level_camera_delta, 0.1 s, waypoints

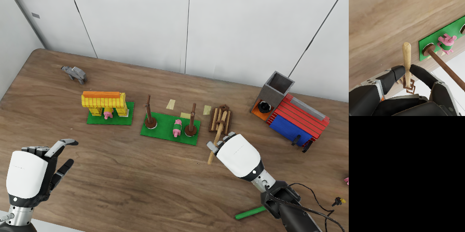R 122 711 277, -18 74 65, -80 -49 34, 6, tips -5 144 174, -4 169 169, -12 129 110, -34 125 105, -51 127 109. L -256 606 221, 50 66 56, 31 -74 59, 43, tips 55 124 171, 51 189 164, 41 132 105, 62 129 97, 78 128 96. Camera 764, 0 88 48, 100 0 0

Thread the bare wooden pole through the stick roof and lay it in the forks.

R503500514500499501494t500499500i500501500 L500500500500500500507t500501500i500499500m500500500r500500500l500500500
